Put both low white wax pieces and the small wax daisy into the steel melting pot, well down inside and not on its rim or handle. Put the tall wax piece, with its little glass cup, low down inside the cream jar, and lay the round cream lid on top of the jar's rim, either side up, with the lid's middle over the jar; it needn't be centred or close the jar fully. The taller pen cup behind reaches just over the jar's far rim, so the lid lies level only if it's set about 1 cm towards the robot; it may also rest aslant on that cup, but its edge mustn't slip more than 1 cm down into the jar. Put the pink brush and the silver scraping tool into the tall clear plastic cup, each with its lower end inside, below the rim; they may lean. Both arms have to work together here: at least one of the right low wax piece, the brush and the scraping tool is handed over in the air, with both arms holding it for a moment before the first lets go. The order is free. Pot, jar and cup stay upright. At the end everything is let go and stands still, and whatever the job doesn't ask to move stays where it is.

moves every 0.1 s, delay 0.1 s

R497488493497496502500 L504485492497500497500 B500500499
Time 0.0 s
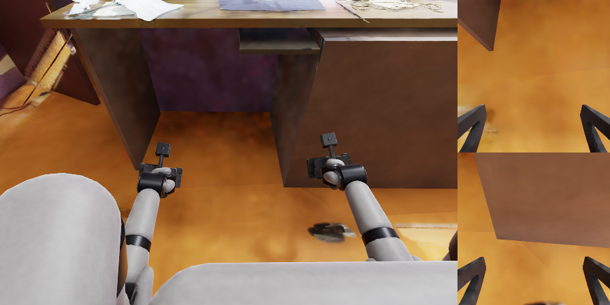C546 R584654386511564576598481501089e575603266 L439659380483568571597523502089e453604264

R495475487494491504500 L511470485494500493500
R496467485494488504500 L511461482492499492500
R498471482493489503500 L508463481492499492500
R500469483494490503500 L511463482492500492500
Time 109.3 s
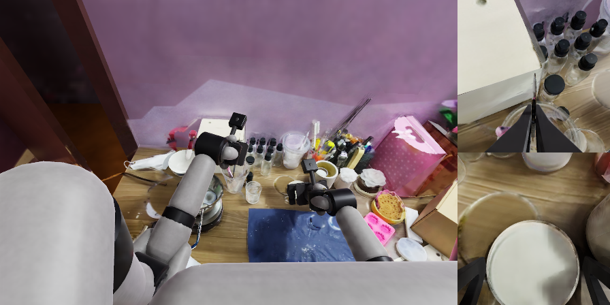C546 R561670368489574566599501515089e573608256 L506634380529571565591500459004e463602273

R498499501
hold
hold
R499499504
R499499506
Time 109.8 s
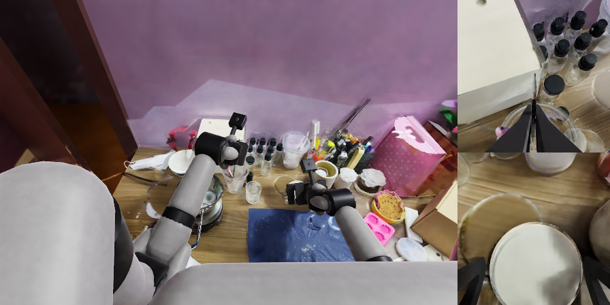C546 R561671368489574567599501516089e573608256 L506634380529571565591500459004e463602273

R499498506
R498498503
hold
hold
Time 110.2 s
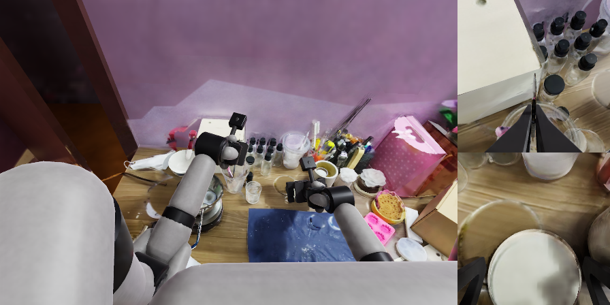C546 R561670370489574567599500516089e573608258 L506634380529571565591500459004e463602273

hold
R499501500500500499460 L500499500499500500537
R499501500500500499460 L500499500500500500537
R500500499500500500460 L500499500500500500529
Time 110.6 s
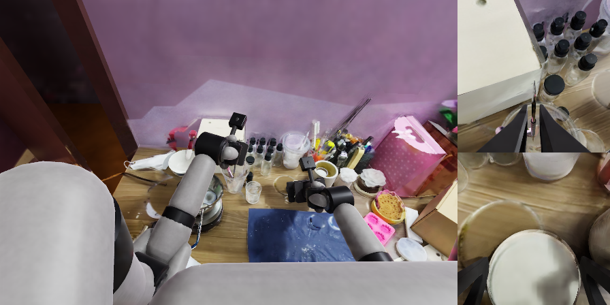C546 R560670370489573567599500516083e572608258 L506634380529571565591500459031e463602273

R501501499500500500460 L500500500499500500509
R501500499500500500460
hold
hold
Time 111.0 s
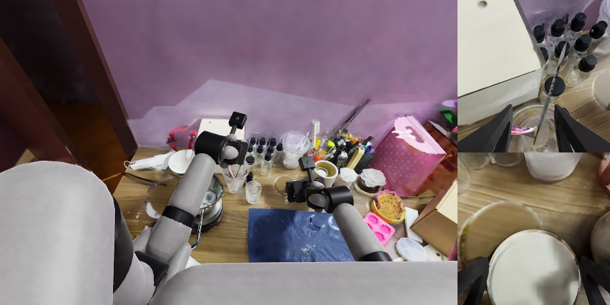C546 R560670370489573567599500516083e572608258 L506633380529570565591501459039e463602273

hold
hold
hold
hold
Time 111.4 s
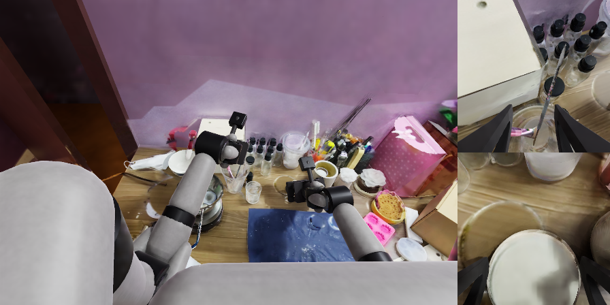C546 R560670370489573567599500516083e573608258 L506633380529570565591501459039e463602273

hold
R500491501 L497495495502500499500
R501483500 L495489490504500498500
R501470501 L494487489504500498500
R501465499 L492495489502499499500
R502462500 L492494491503499500500
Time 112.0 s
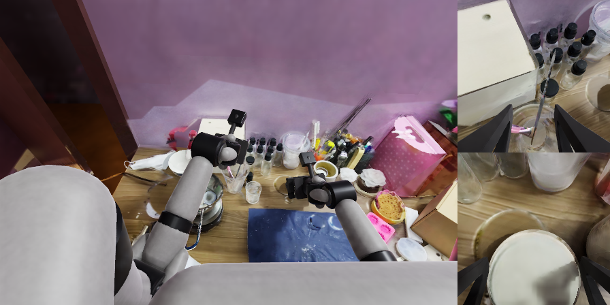C546 R559660370488573567598501518083e574607257 L505628378531566568591500459039e461604269

R510464501 L493492490503499499500
R516466501500499499490 L492491490503499499500
R518471501 L492493492503499499500
R524481505500497499490 L492493492503499500500
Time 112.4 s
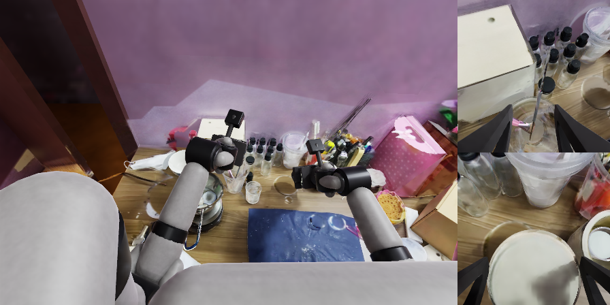C546 R564648370489573567598499517083e578606257 L504625374533563571591499459039e460605265

R529492506500495500490 L492494492503499500500
R535496505500496499490 L493493493
R529498504500497499490 L493495495502499500500
R514497503 L495496497
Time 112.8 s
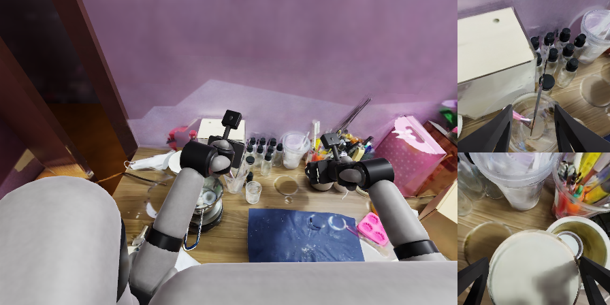C546 R574647371485574566597500523083e585603258 L503622372533561572591500459039e458606262

R511498506 L494497496
R511500508501499500490 L494496496502499500500
R513501508 L494494497
R512499507500499500490 L495498496
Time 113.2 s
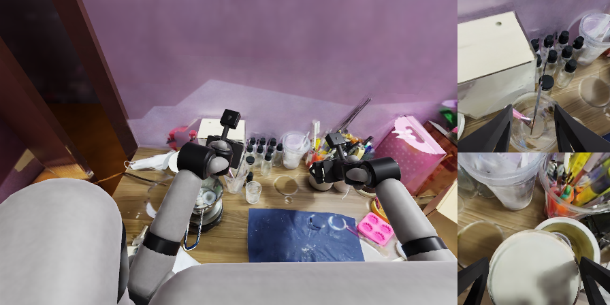C546 R577648373483574566597500525083e587601259 L502621370533560573591500459039e458607261

R510499507 L495496498502499500500
R510498507501499499490 L495496498
R510498506 L495497497
R509499505 L496496498502500500500
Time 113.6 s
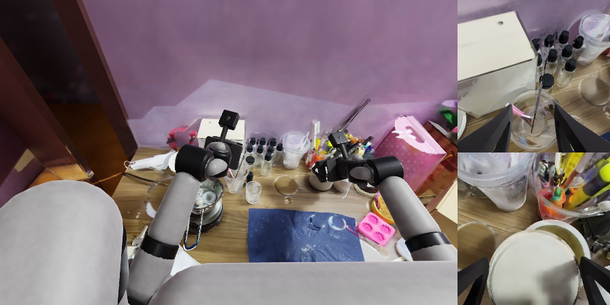C546 R580649375482574565597501526083e588600260 L502620369534559574591500459039e457607259

R508499505 L496497498
R506497504 L496498499
R504496503 L498498499
R504496502 L498498500
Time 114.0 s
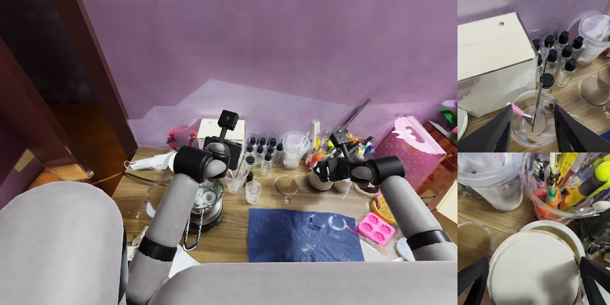C546 R581649375482574565597501526083e589599261 L501620369534558574591500459039e456607259

R504496502 L498498500
R504497502 L497498500
R503497502 L498499500
R501498502
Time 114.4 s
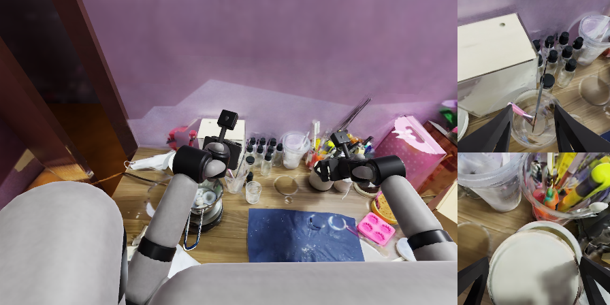C546 R581649376482573565597500526083e589599261 L501620369533558574591500459039e456607259

hold
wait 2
R500502500500499500490
R501505500
R501507499
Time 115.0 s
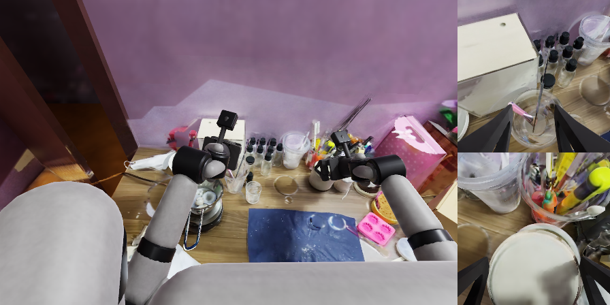C546 R582649376482573566596500526083e589599261 L501620369533558574591500459039e456607258

R499508499
R497507499
R497508499
R496506499
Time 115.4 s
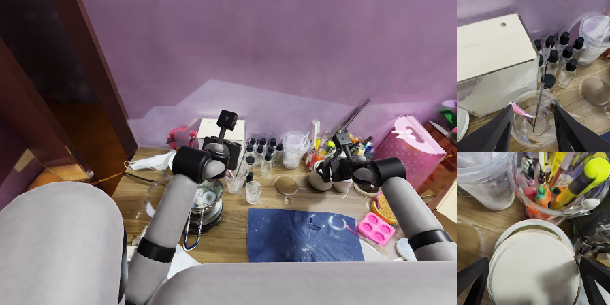C546 R584651377483573566597499526083e589599261 L501620369533558575591500459039e456607258

R496506498
R500500500500500500490
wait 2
R497501500
R497501500500500500514
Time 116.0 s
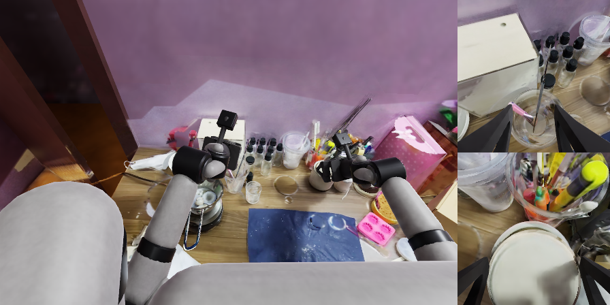C546 R584651377483573567597499526083e589599262 L501620369533558575591500459039e456607258

R498501500500500500508
R499500500500500500507
R499500499
hold
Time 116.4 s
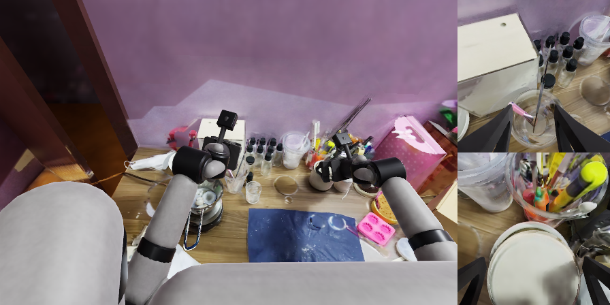C546 R584651377483573567597498526088e589599261 L501620369533558575591500459039e456607258

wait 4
R500491496
R502483492
R504474488
R510477481
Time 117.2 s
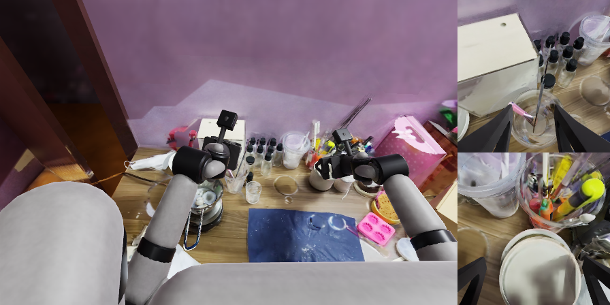C546 R583643376482571568596498527088e591599259 L501620369533558575591500459039e456607258

R509476473
R509473467
R510472464
R508473464
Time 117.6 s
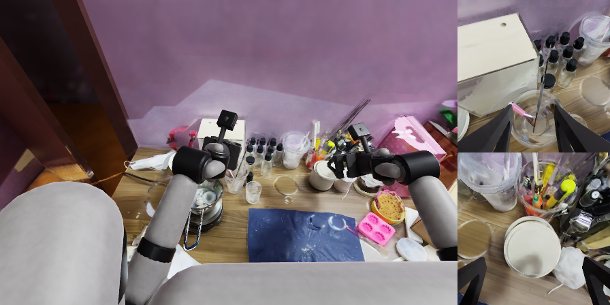C546 R588631365484571569597497525088e594599251 L501620369533558575591500459039e456607258

R504487477
R500498490
R498504496
R498503497
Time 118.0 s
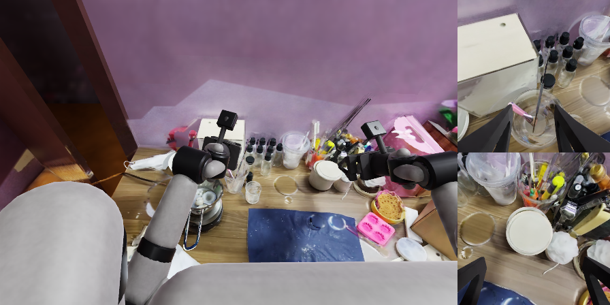C546 R589626360484571569597497525088e596598246 L501620369533558575591500459039e456607258

R499503497
R499502497
R499502498
hold
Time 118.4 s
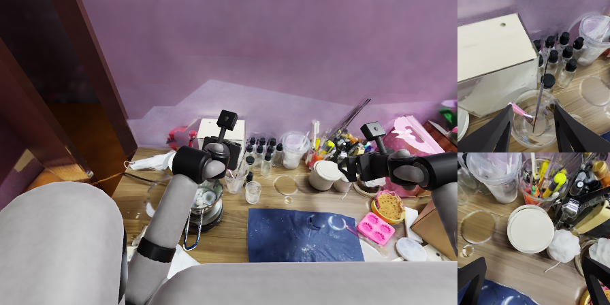C546 R589627360484572568597497526088e596598245 L501620369533558575591500459039e456607258

hold
hold
hold
hold
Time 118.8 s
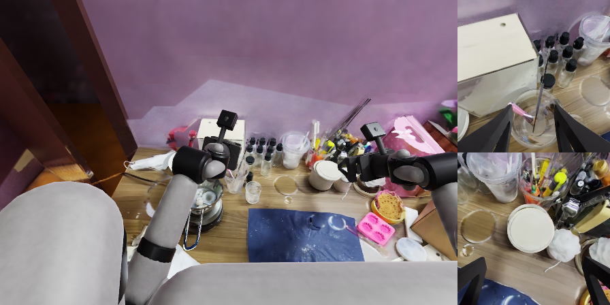C546 R589627360484572568597497526088e596598245 L501620369533558575591500459039e456607258

hold
hold
hold
hold
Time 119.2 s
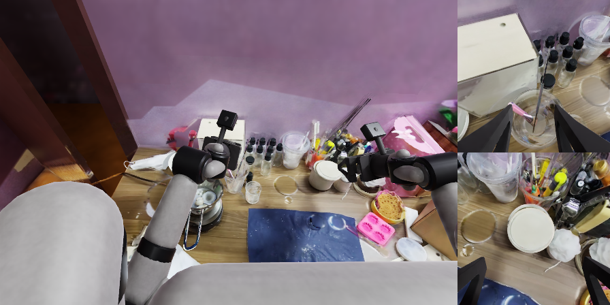C546 R589627360484572568597497526088e596598245 L501620369533558575591500459039e456607258

hold
hold
hold
hold
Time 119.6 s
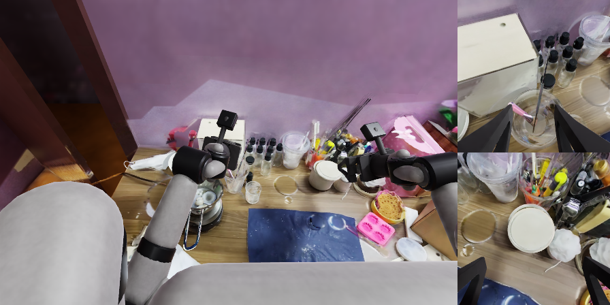C546 R589627360484572568597498526088e596598245 L501620369533558575591500459039e456607258

done
